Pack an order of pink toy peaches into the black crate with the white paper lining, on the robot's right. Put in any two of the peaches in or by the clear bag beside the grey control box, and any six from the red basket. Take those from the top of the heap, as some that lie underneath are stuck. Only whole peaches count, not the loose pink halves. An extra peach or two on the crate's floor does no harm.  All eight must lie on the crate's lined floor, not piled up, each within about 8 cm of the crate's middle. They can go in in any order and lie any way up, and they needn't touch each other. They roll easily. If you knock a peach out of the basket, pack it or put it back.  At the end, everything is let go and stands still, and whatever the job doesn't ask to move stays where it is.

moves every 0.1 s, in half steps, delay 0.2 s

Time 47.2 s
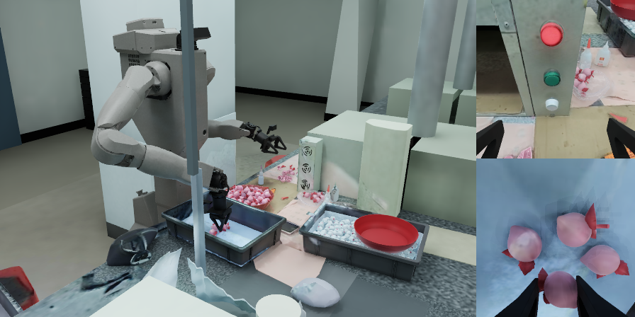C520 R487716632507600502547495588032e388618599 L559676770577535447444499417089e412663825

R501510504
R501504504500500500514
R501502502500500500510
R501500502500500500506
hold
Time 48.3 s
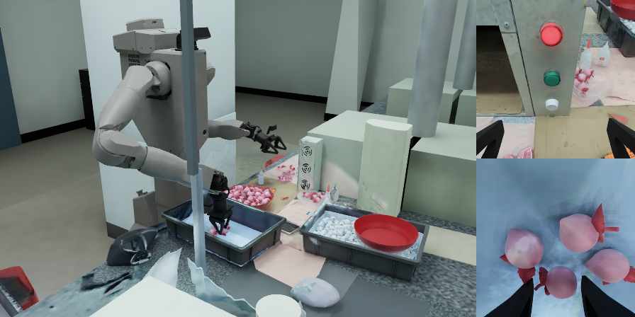C520 R486716633506600503547495588041e389619599 L559676770577535447444499417089e412663825

R530388535498486494500
R542406561497486495500
R555440583498484497500
R561466596501484494500
R561486596501486494500
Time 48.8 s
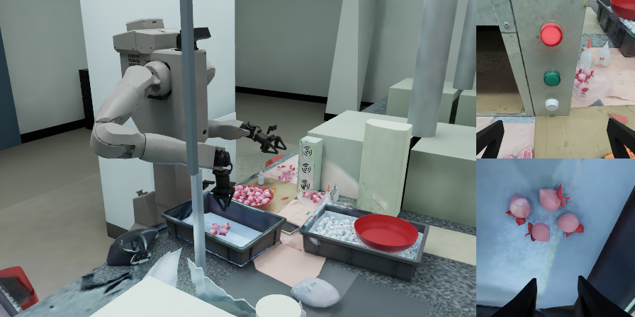C520 R492693640508600500539497592036e391613596 L559676770577535447444499417089e412663825

R558496591499488498500
R558498591499488498500
R563496592499486496500
R562494591499486496500
R560498587499486498500
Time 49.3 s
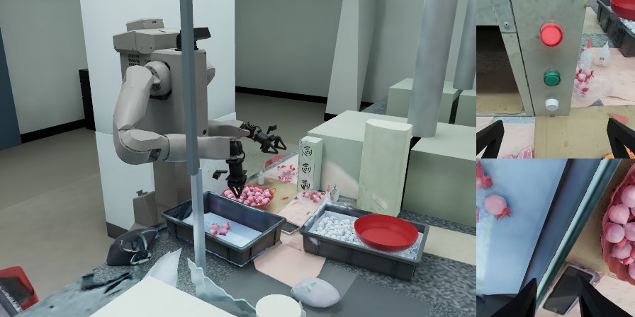C520 R505691663511599501528496596036e412620601 L559676770577535447444499417089e412663825

R559498590499486498500
R559496590498488497500e584534550
R559496590498488497500e581532554
R559498593501486497500
R556506592499486498500
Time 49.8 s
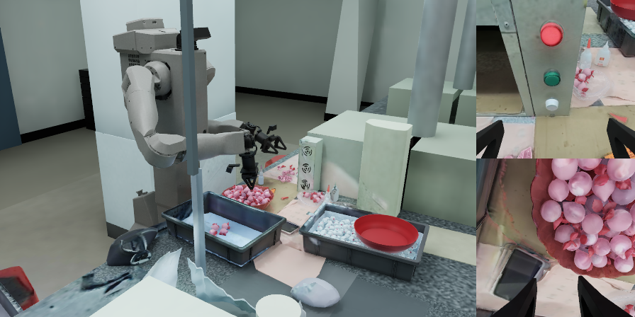C520 R520690684513599501517497598036e433626611 L559676770577535447444499417089e412663825

R557508590499486498500
R548518573499488498500
R541528555499490498500
R523534528
R509538506
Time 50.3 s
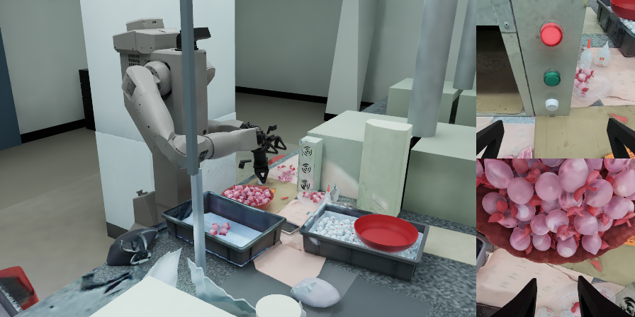C520 R534693706516599502506497600036e450632625 L559676770577535447444499417089e412663825

R502530499
R501522497
R502512499
R502508499
R500506500
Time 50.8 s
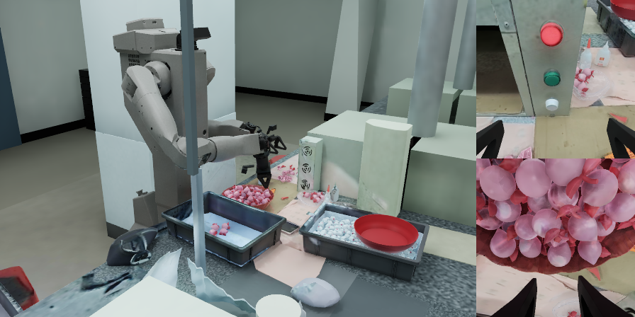C520 R536699706515599501506498600036e452634628 L559676770577535447444499417089e412663825

hold
hold
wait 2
R501522504
R503546508
R500552507
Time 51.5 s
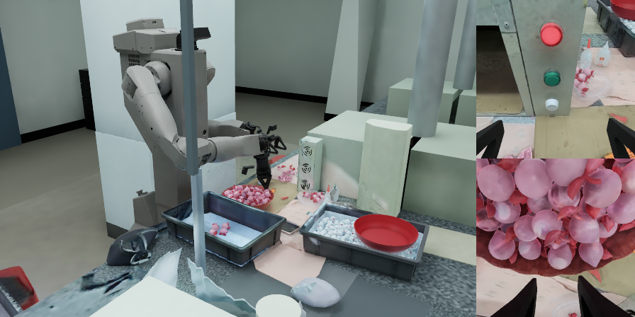C520 R536701706516599501506498600036e452635629 L559676770577535447444499417089e412663825

R499542506
R504524502
R506516501
R506510501
R503508498
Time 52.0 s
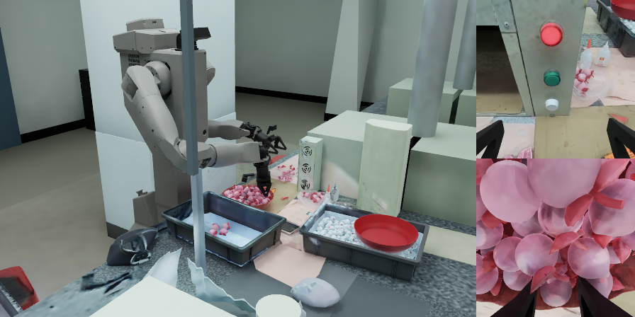C520 R536711707515599501506498600036e451639632 L559676770577535447444499417089e412663825

R502506499e493510504
Re492510503
hold
hold
hold
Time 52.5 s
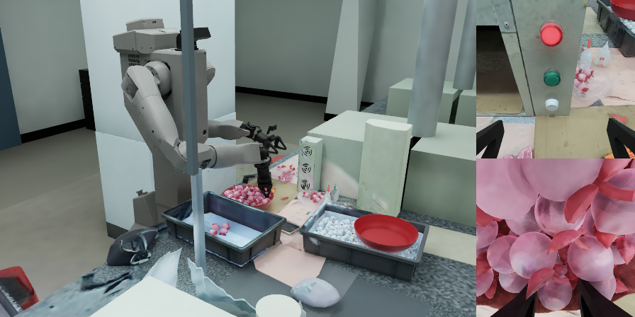C520 R537712707515599502506497600036e451640633 L559676770577535447444499417089e412663825

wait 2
R502500496
R506500494
R504500495500500500494
R502500496499500498494
R502500496499500498488
R503500493499500498488
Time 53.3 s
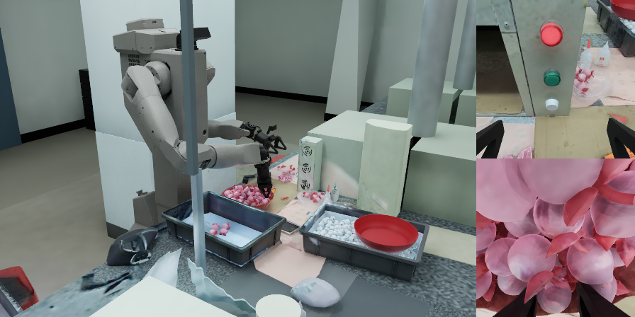C520 R537712708515599503505497600030e451640633 L559676770577535447444499417089e412663825

R502502492497500499488
R501502494499502498488
R501500494499502498494
R500502493498500501494
R503494491498500501494
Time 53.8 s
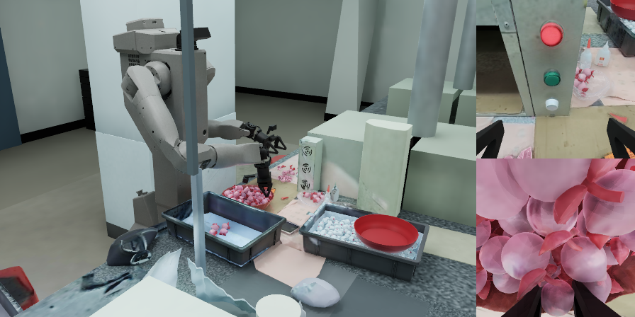C520 R537712708515599503505497600026e451640633 L559676770577535447444499417089e412663825

R506486491500502500504
R501460490
R496434491
R487404473497504499500
R473388477504506502500
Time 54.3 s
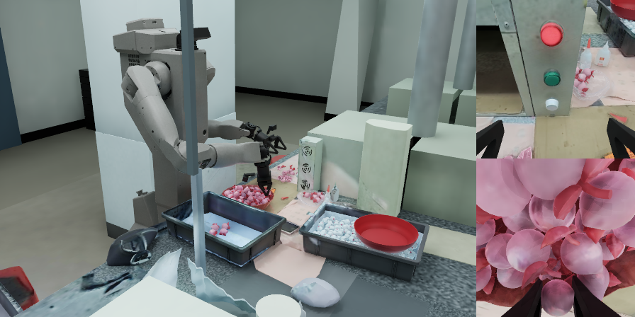C520 R537707705515599500506499600026e450638630 L559676770577535447444499417089e412663825

R457406457506506501500
R449430433506508501500
R440462413502508503500
R441486410502508503500e427462433
R443496413502508503500e424464440
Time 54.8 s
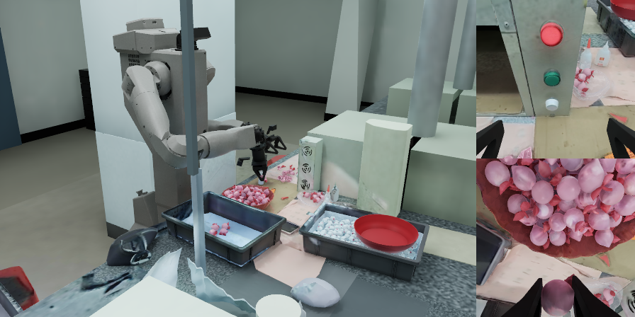C520 R527685692514599501512498599026e442629617 L559676770577535447444499417089e412663825

R444498415502508503500
R448494417504506502500
R446498418504506502500
R444502415504508502500
R445502417504508502500
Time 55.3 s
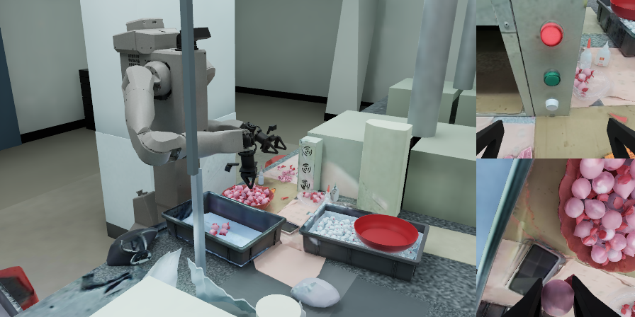C520 R516686672511599500518498598026e424622605 L559676770577535447444499417089e412663825

R445512417505506504500e420464469
R445522417505506504500e423466474
R448546417502508503500
R455564417502510503500
R463598443503510505500
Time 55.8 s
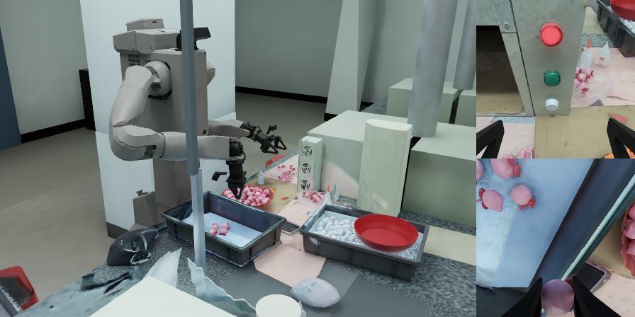C520 R503689650510599501524497597026e405616598 L559676770577535447444499417089e412663825

R467620469506508506500
R483604499506504506500
R495582515505504504500
R508554523
R510536522
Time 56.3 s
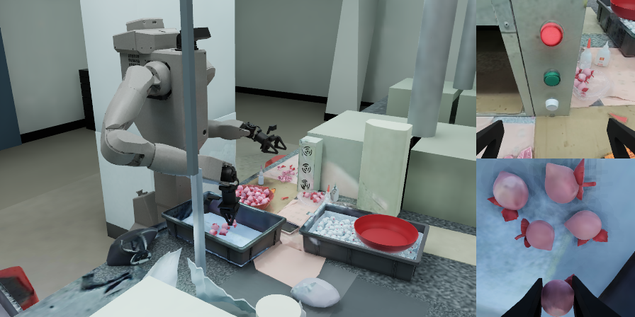C520 R495714635506600499532499595026e397620599 L559676770577535447444499417089e412663825

R507526517
R503522515
R501516516
R500512519
R502508518504498499516
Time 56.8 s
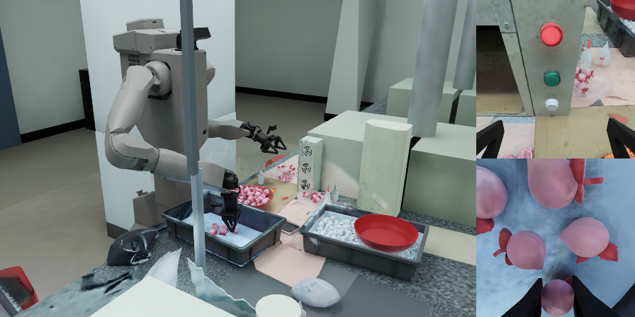C520 R498719636507600500532498595026e400623601 L559676770577535447444499417089e412663825

R499508517506498501516
R497506517506500501512
R501502516
R501500516
R499500517
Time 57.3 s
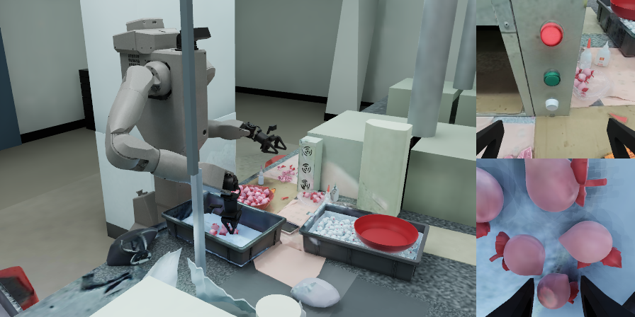C520 R498720636507600500531498595040e400624601 L559676770577535447444499417089e412663825

R502500513
R501500509
R502500506
hold
hold
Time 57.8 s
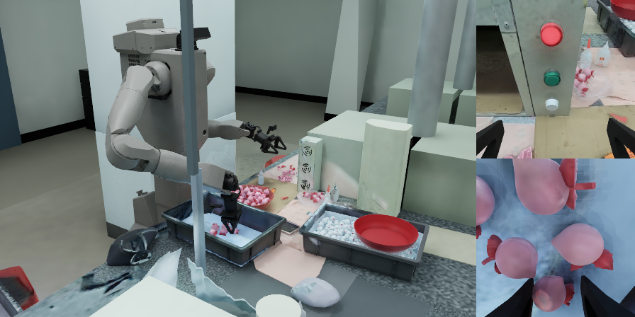C520 R498720637507600501531497595041e400624601 L559676770577535447444499417089e412663825

R497474499
R494446499
R496406508496496498500
R499378503492494496500
R505380540492490496500
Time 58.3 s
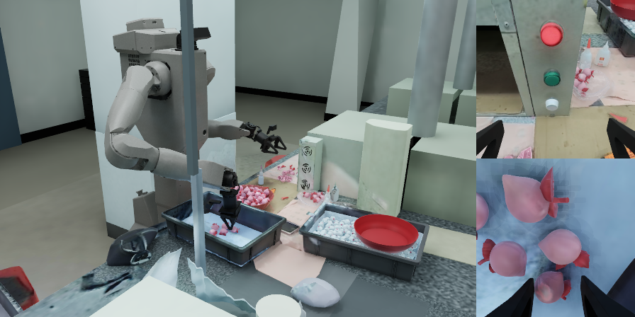C520 R496715640506600503531496595041e400622600 L559676770577535447444499417089e412663825

R506396570492490496500
R508432603495490496500
R509460623497490495500
R510486628496490498500
R510496628496490498500
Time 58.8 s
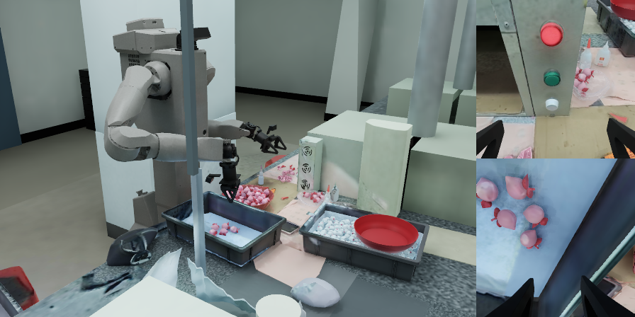C520 R497691654509600496525502597041e403617598 L559676770577535447444499417089e412663825

R511500629496490498500
R510500628494490499500e580562553
R511498629496490498500e583562560
R509500633499490498500
R509500630496490498500
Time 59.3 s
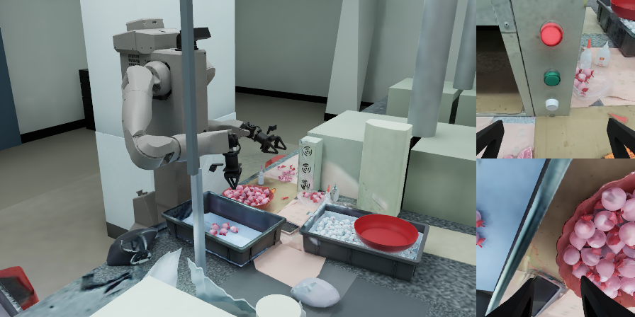C520 R499690686511599491518507598041e424628609 L559676770577535447444499417089e412663825

R512498627493490497500
R514498630495490496500
R513502633496490498500e602526589
R511512618496492498500e589518580
R515518598494492499500e573514574
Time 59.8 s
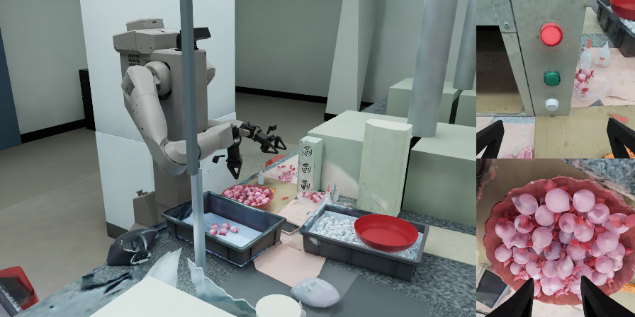C520 R501690712513599489512510599041e441638623 L559676770577535447444499417089e412663825

R518524553496494498500
R513528516
R507528488
R503526486
R503516493
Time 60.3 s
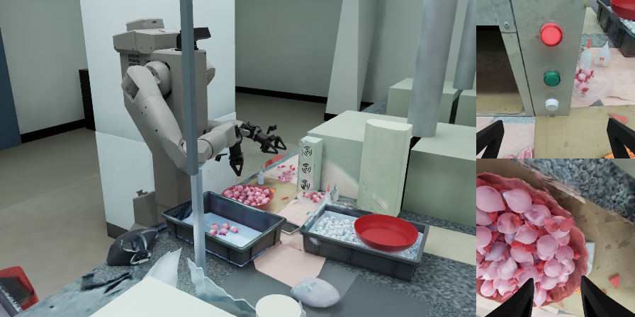C520 R503695728514598488507511599041e453641636 L559676770577535447444499417089e412663825

R501512494
R501508494
R499504496
R501502494
R501502494
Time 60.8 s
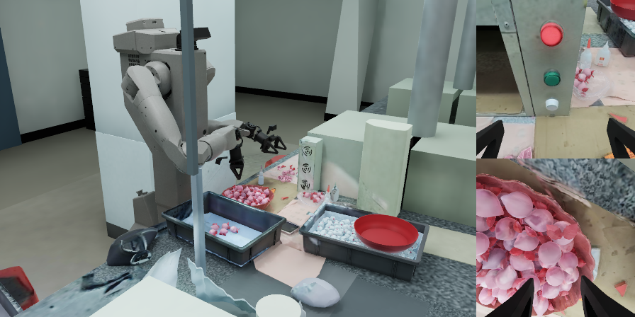C520 R503698728514598487507512599041e452642636 L559676770577535447444499417089e412663825

R501502494
R501502494
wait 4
R501526494
R501550490
R498556487
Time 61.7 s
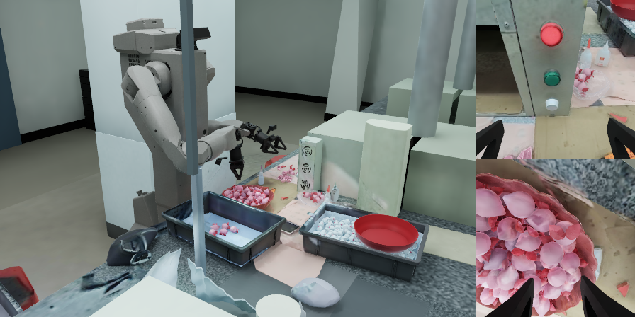C520 R504699727514598487507512599041e451643635 L559676770577535447444499417089e412663825

R498546489e464536511
R502528496e465538516
R494526502
R491520501
R502510499
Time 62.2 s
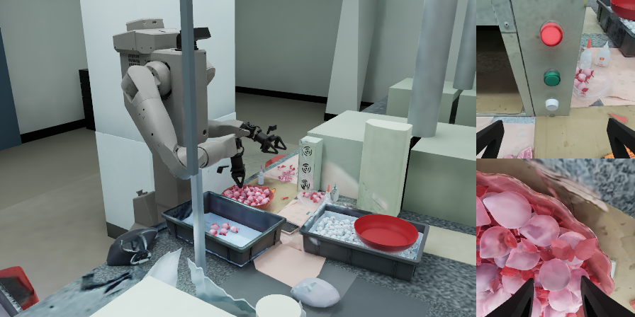C520 R505709725515598487507512599041e445648637 L559676770577535447444499417089e412663825

R506502498e487514509
R503500498e486514507
hold
R492504503
hold
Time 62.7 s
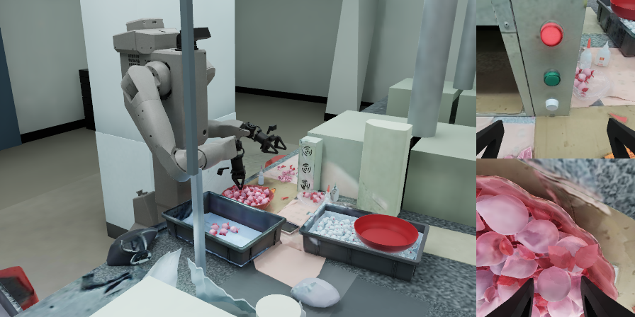C520 R505711724515598487508512599041e443650638 L559676770577535447444499417089e412663825

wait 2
R500498500500500500494
R500498500500500500494
R500500500500500500488
R500500500500500500488
R500500500500500500488
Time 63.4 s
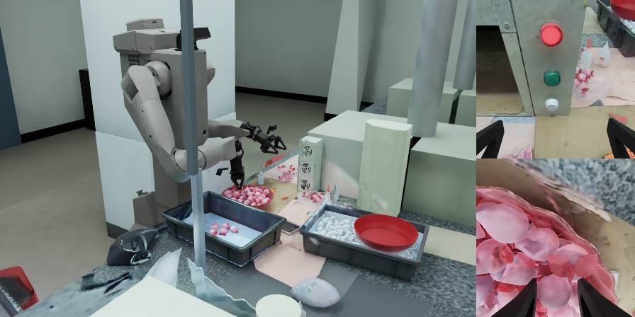C520 R504711724514598487507512599033e443651638 L559676770577535447444499417089e412663825

R500500500500500500488
R500500500500500500494
R500500500500500500494
R503494498500500500494
R505488497500500500504
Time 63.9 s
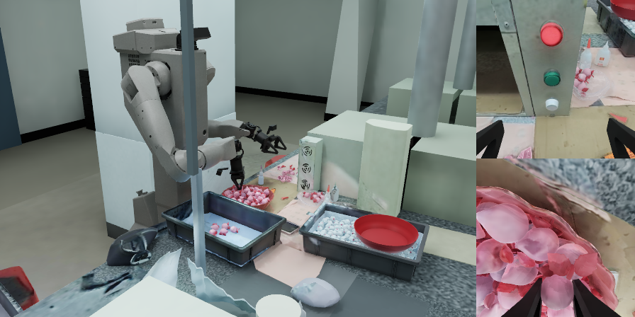C520 R504711724514598487507512599026e443650638 L559676770577535447444499417089e412663825

R501462502
R497440507
R491408497503506498500e508478480
R484392479504510499500
R481412438504510499500
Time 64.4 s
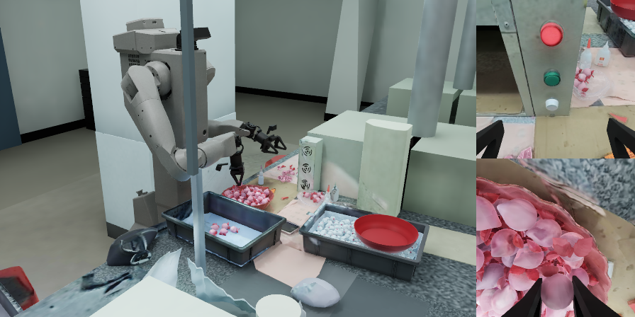C520 R503703725513598487508512599026e443648636 L559676770577535447444499417089e412663825

R480440405503510498500e466430405
R478476380503512501500e447424394
R485486371503514501500e431426399
R488490366502514499500e416438412
R482496368503512501500e402444421
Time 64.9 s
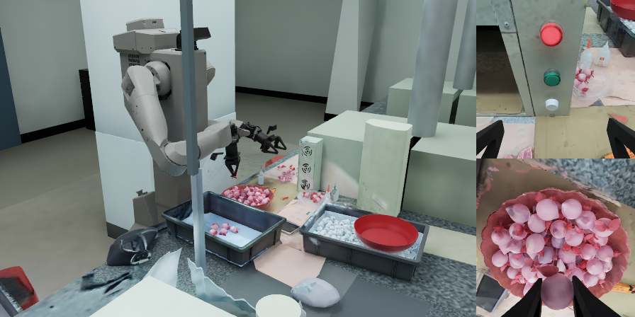C520 R498687709511599491516507598026e437637621 L559676770577535447444499417089e412663825

R478500368504512502500e396448430
R478500366506514501500e392450437
R479500363504514499500e390450446
R478498361503514501500e392450452
R478500361504514502500e395452461
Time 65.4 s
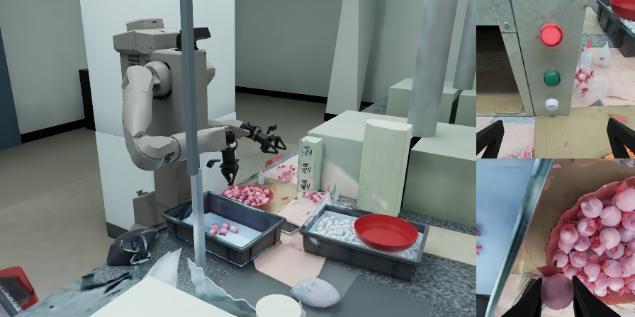C520 R495687682510599494524504597026e418626605 L559676770577535447444499417089e412663825

R479500363504514502500e401452470
R480502367503514501500
R477504374501512502500
R479508382502512503500
R484514381503512501500
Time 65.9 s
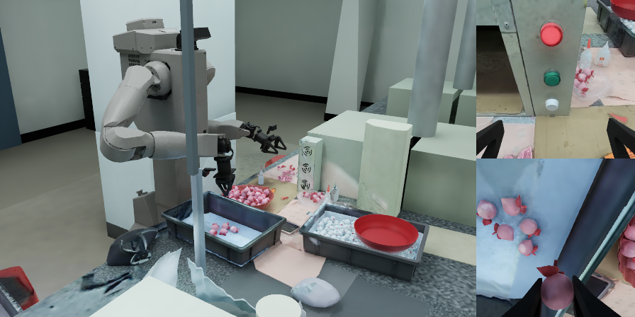C520 R490687653509600497533499594026e396616597 L559676770577535447444499417089e412663825

R487538382503514501500
R484560386504514502500
R487590415504512502500
R490608444505512504500
R494600480505508504500
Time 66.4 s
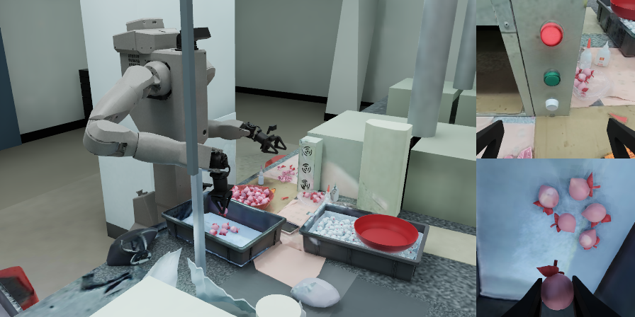C520 R488695625509600500543496590026e384611596 L559676770577535447444499417089e412663825

R502582503504504502500
R507554510
R506540506
R504526502
R503520501e513498498
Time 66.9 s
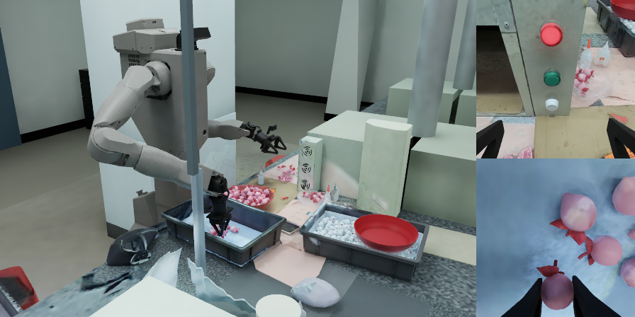C520 R487715621507600502547495588026e386617598 L559676770577535447444499417089e412663825

R502514503e512496497
R506506501
R500500500
R500500500
R503496498
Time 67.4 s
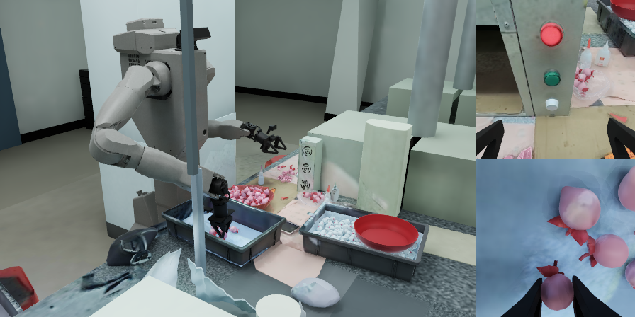C520 R488717620507600502547495588026e387618599 L559676770577535447444499417089e412663825

R504500499
hold
R503498501499500498516
R502498499500500500516
R502498499502500499512
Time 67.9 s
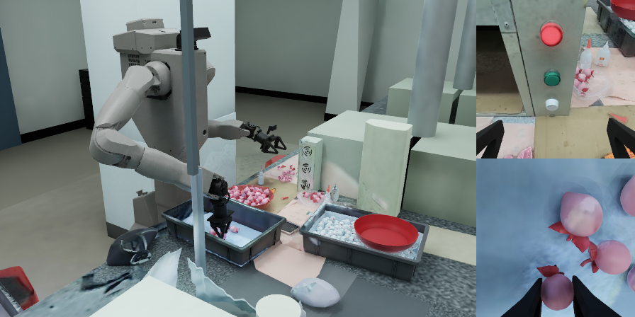C520 R488718620507600502547495588030e387618599 L559676770577535447444499417089e412663825

hold
hold
hold
hold
hold
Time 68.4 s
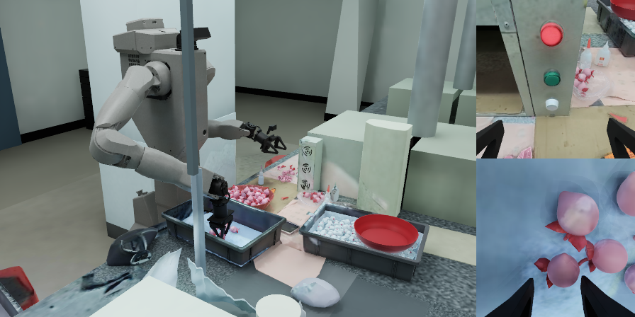C520 R488717621507600503547494588041e387618599 L559676770577535447444499417089e412663825

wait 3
R498476501
R497450499
R496414508499494498500
R497392514496488498500
R501400549497484495500
R507414577497484495500
R510448602499484496500
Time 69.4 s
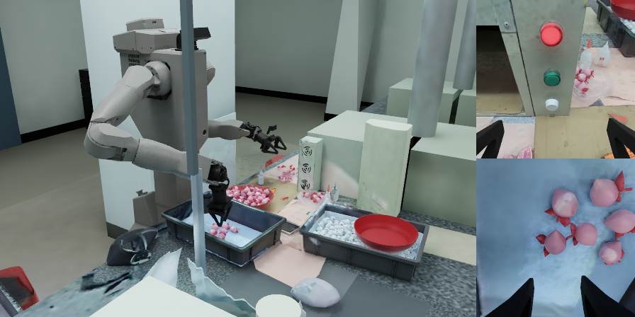C520 R487701623508600501542496590041e384613597 L559676770577535447444499417089e412663825

R512476617501484497500
R513494618501484497500
R515500617501484497500e560528508
R514502615499484498500e564532510
R515500617499484498500
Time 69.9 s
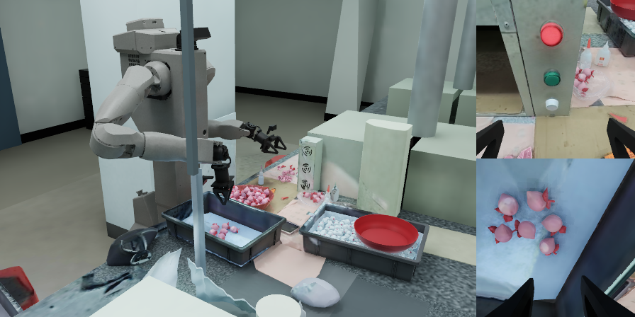C520 R490691646511599500531496595041e391614597 L559676770577535447444499417089e412663825

R522496617499486496500
R516500619501484497500
R513504621501484497500
R514502620501484497500e567562544
R512502617501484497500e565566551
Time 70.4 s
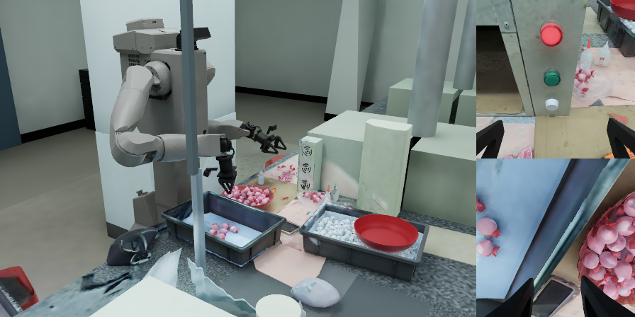C520 R494690673514599500519498598041e407623601 L559676770577535447444499417089e412663825

R509508619502484499500
R506514597502488499500
R511516574502490499500
R508524538
R504532509
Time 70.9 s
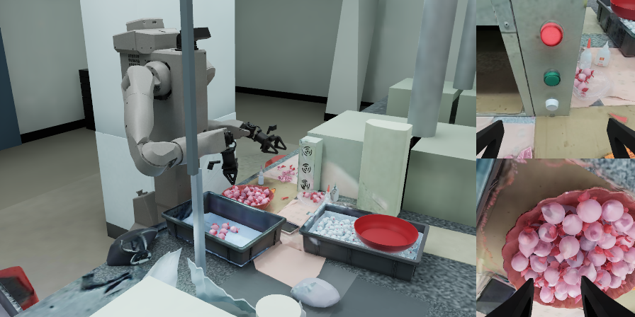C520 R497691699516599502506497600041e421635612 L559676770577535447444499417089e412663825

R498530501e487524513
R498524501e486524514
R495518503
R495514503
R498506501
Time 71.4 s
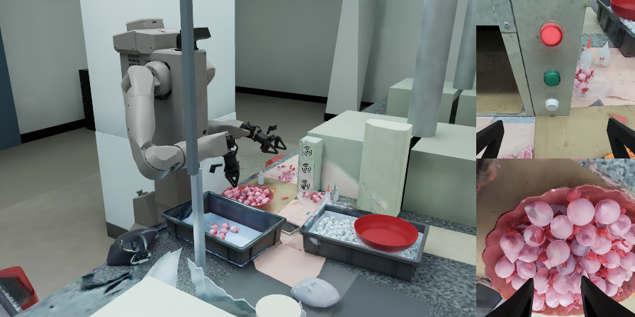C520 R499697702516599502506497600041e422639616 L559676770577535447444499417089e412663825

hold
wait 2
R503524505
R507546507
R504552507
R500544507
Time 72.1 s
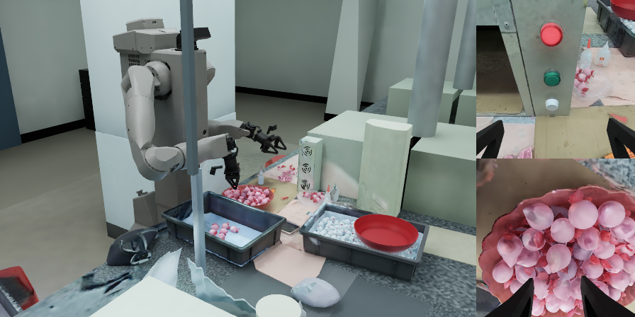C520 R500700701517599501506498600041e422641617 L559676770577535447444499417089e412663825

R502528503e488524518
R501520502e488522515
R496516505
R493514504
R499506503
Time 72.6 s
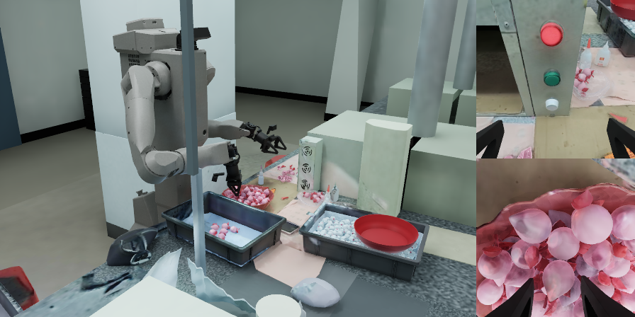C520 R501708702517599501506498600041e421645620 L559676770577535447444499417089e412663825

hold
hold
hold
R499500503500500500494
R498500501500500500494
R498500501500500500488
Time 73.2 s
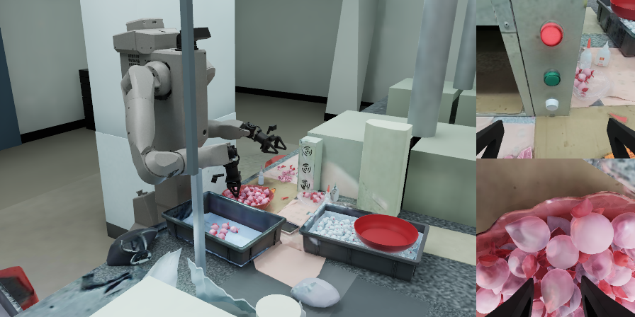C520 R501709702516599501506498600040e420646620 L559676770577535447444499417089e412663825

R500500500500500500488
R500502500500500500488
R500500500500500500488
R498500501500500500494
R500500500500500500494
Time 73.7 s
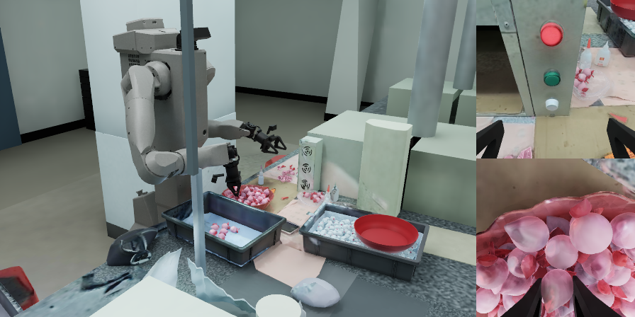C520 R501709702516599501506498600026e420646620 L559676770577535447444499417089e412663825

R502494499500500500494
R504488495500500500504
R501462494
R495440496
R494408480502510499500
R490396456501518502500
